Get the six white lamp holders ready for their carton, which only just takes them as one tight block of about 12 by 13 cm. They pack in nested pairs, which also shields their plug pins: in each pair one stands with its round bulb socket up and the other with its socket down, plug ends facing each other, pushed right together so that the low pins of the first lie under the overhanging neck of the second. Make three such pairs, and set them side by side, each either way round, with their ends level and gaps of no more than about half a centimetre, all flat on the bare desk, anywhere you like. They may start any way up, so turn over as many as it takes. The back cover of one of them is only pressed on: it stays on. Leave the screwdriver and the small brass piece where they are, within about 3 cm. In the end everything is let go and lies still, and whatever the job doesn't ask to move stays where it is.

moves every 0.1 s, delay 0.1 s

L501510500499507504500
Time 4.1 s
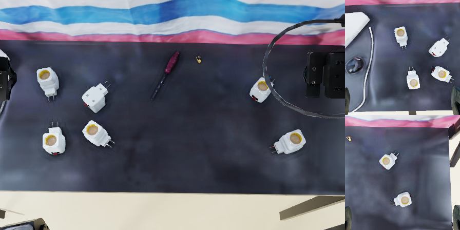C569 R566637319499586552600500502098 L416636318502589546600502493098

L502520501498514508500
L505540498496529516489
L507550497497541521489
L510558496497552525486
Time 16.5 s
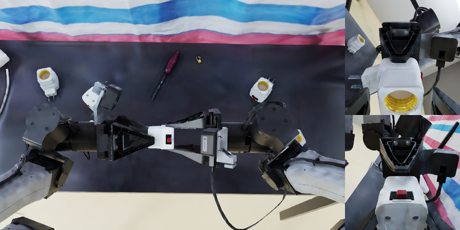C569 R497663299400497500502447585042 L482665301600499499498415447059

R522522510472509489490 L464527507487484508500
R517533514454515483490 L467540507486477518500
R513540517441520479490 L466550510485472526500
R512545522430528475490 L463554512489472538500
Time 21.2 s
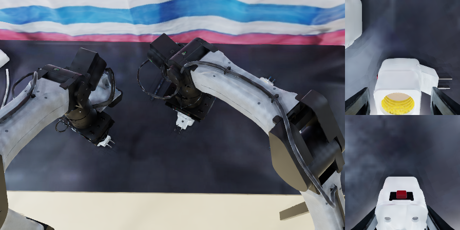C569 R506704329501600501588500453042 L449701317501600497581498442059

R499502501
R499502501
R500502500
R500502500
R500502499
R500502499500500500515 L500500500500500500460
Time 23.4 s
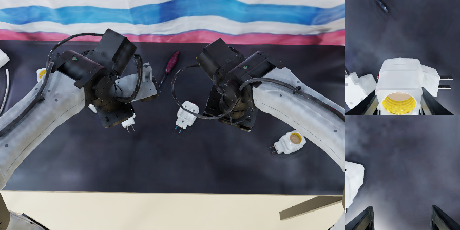C569 R533693319495599511598507479056 L474685328508599514520512403036

R576494490513460495500 L562500522500572512490
R571496490511460494506 L546501514499557509490
R566497490510460493506 L534503507499545508490
R548497495509466494507 L516504497498528505490
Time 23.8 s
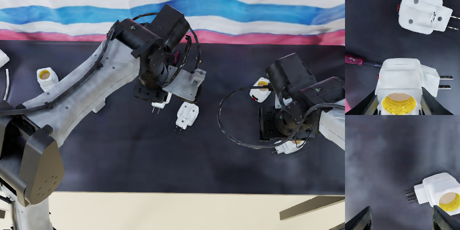C569 R559693312497599516599501511061 L492684338508599513460515410036

R534497497507472496500 L508504494497516504490
R514495502506480498500 L504504492497509502490
R503495504505487500500 L504504494497505501490
R498495505504493501500 L505504494498503501490
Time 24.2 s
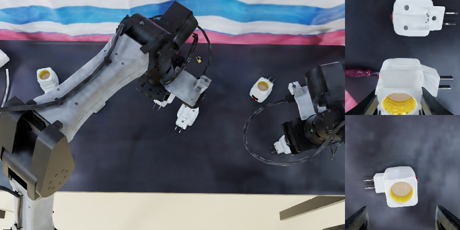C569 R568694309498598518595496532065 L493684337506599511449513415036

R497495505504496502500 L505504494498502500490
R497495505504498502500 L505504495
R497495505504499502500 L504503497
R497496504503500502500 L502502498
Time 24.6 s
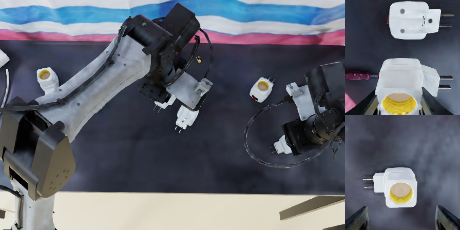C569 R568693310497598520594495535065 L494685336506599510447512416036

R498497502 L501501499
R499499501
hold
hold
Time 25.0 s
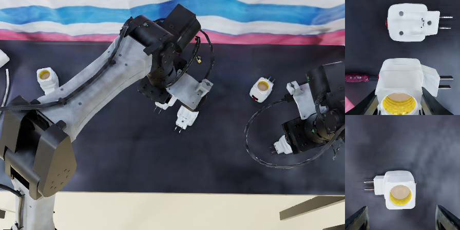C569 R568693311497598522594495535065 L494685336506599510447511416036

hold
hold
R499505500497500500500 L500507498498500502490
R499510500495500500500 L501514496496500503490
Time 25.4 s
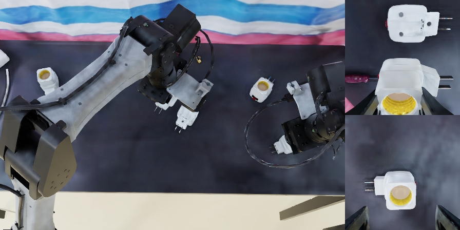C569 R568693311496598522594496535065 L494685336506599509447511416036

R500514500493500499500 L501528497494500505490
R500517501491500498500 L502537498492500506490
R499517501491500498500 L502535500493500505490
R499516503492500498500 L502528502495500504490
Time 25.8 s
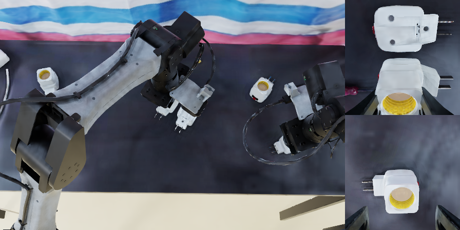C569 R568698310498599513594497535065 L495696335500600501446501416036

R499512504493500498500 L504516501498500502490
R498510505494500499500 L506508501
R498509506495500499500 L508504499
R498509506495500499500 L509503499
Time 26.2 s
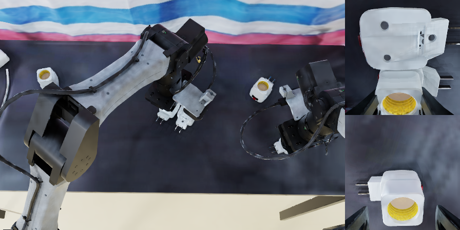C569 R568702310499600507594499535065 L496700335498600499445498416036

R499506505496500499500 L506503499
R499502505 L504503501
R499499504 L501502502
R499498504 L500502502
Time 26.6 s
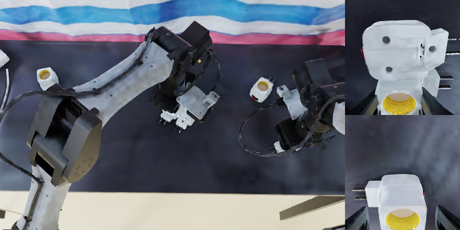C569 R568704310500600504594499535065 L497700334498600499445499417036

R499499504 L500502501
R499499503 L501502502
L500502501
R500501498
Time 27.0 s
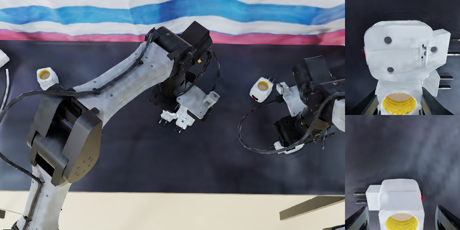C569 R567704312500600504594499535065 L498701335499600499446499416036

R500500497
R500500498
hold
hold
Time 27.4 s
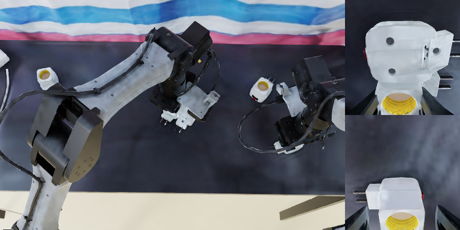C569 R568704311500600503594499535065 L498701335499600500446499416036

hold
hold
R500500500501500500460 L499500500499500501517
R500500500501500500460 L499500500499500501517
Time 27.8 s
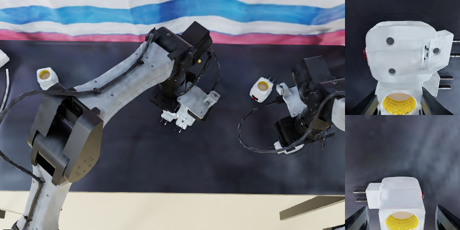C569 R568704311500600503594499535046 L498701335499600500446499416036

R500500500500500500460 L499500500499500501516
R500501500500500500464
R500501500500500500464
R500501500500500500464
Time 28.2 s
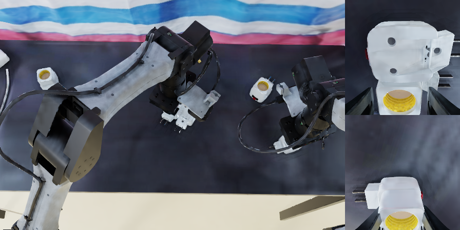C569 R568703312500600503594499535037 L498701335498600499446498416052

R500488499507500501490 L499490500502500499500
R501475498513500503490 L500479500504500497500
R498459497521499505490 L496466502507499495500
R496450497525498506490 L492453503510498493500
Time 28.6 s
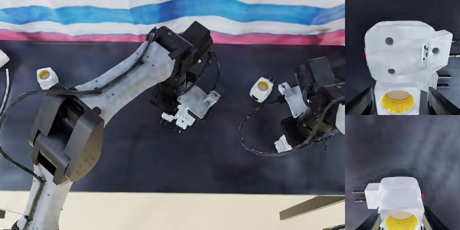C569 R568697311498599514594497535037 L498700335498600499446498416052

R481463500518492504490 L476455507510494493500
R467480502509486501490 L463466510508490495500
R447496507500478498490 L439482517505484497500
R436497514498475497490 L424493521504480499500
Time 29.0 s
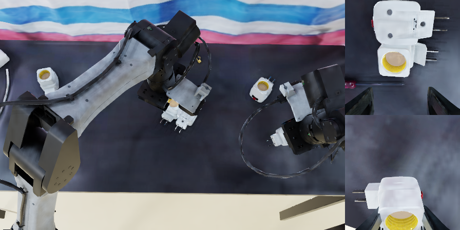C569 R558689310491596525588496547037 L488690336502600505453505412052

R426494520498471496490 L416494522504478499500
R422494520498469496490 L416490523505478499500
R427495518499469496490 L418488523506479499500
R433496515499471496490 L418489522506479500500
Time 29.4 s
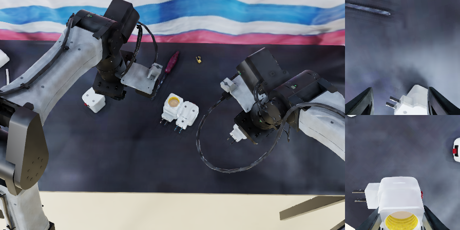C569 R533688317488598518568495573037 L459691343500600503479503402052

R451496511499477497490 L417492519505480500507
R464496508499482498490 L416492519504481501507
R483497502499489498490 L421492517504482501506
R493498500500493499490 L427493518504484501500
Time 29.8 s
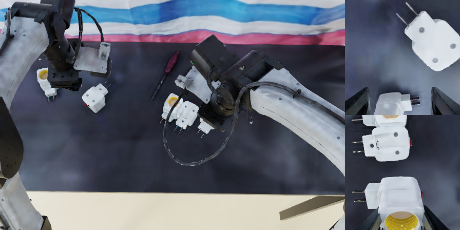C569 R519688322487598515553494585037 L432690350499600505505505400060

R497499498500496499490 L446496516503488501506
R498499499500497500490 L461501511501492501505
R497499499 L480501505500497501500
R497499500 L492499502
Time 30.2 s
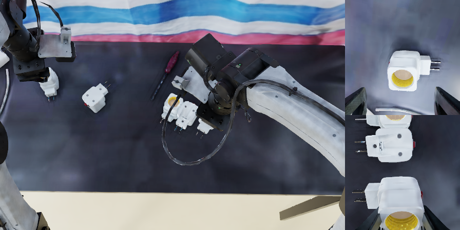C569 R519688321487598514551494586037 L417690354498600507518507402065

R497499500 L496497501
R497499500 L497497501
R498499500 L497498501
L497498501
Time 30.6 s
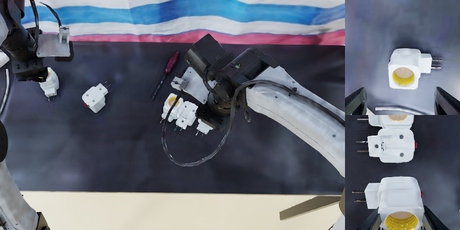C569 R518687321487598514550494587037 L417690354498600507518507402065

L497498501
L498498501
L498498501
L498498501
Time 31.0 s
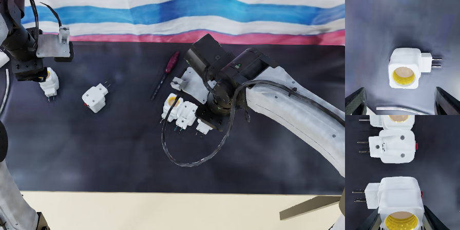C569 R518687321487598514549494587037 L416690354497600507516507402065

L499498501
L499499500
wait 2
R499510501498500498490 L499504500499500500500
R498521501495500496490 L499509500498500500500
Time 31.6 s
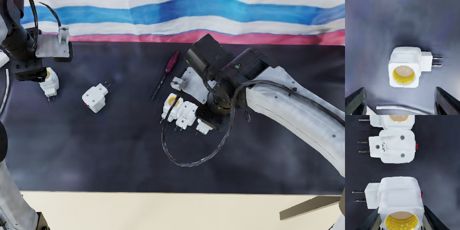C569 R518688321487598514549494587037 L416690354497600507517507402065

R497532502493500494490 L499514500497499500500
R498538501492500492490 L499519500495499499500
R498531501494500494490 L499523500494499499500
R498522501496500496490 L499524500494499499500
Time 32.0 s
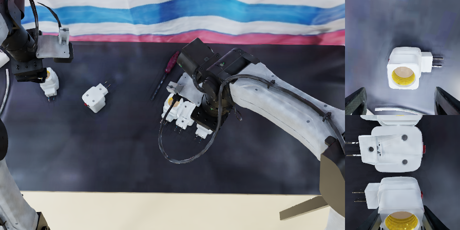C569 R517699322494600505549498587037 L416693354497600504517504402065

R496512503 L500521500495499499500
R494508504499501499490 L500518501496500499500
R493505505 L500517502496500499500
R493505504 L500517502496500499500
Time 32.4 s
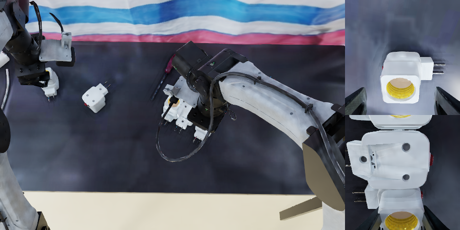C569 R516702323496600503549499587037 L415698354498600500517500401065

R496503501 L500513501497500499500
R499502499 L501509500
R501502498 L501506500
R502502498 L501506500
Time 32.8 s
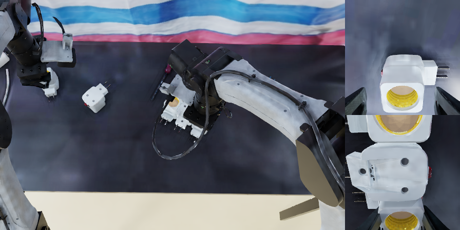C569 R514703324496600504548499587037 L415700355498600498517499402065

R502502498 L501506500
R502502498 L501506501
R501502498 L501505500
R501501498 L501504500
hold
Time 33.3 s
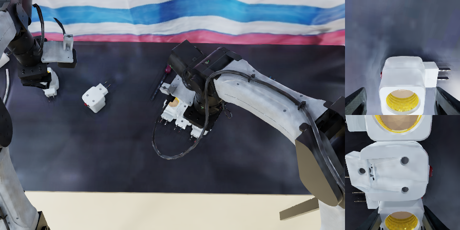C569 R515703323496600503549499587037 L415701355498600497517498402065

hold
hold
hold
R501500500501500500516 L501500500500500500460
R501500500501500500516 L501500500500500500460
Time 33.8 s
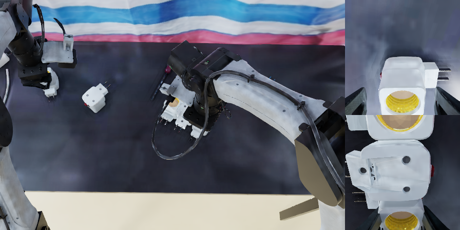C569 R515703323496600503550499587037 L415701355498600497517498402047

R501500500501500500515 L501500500500500500460
L501501500500500500465
L501501500500500500465
L501500500500500500465
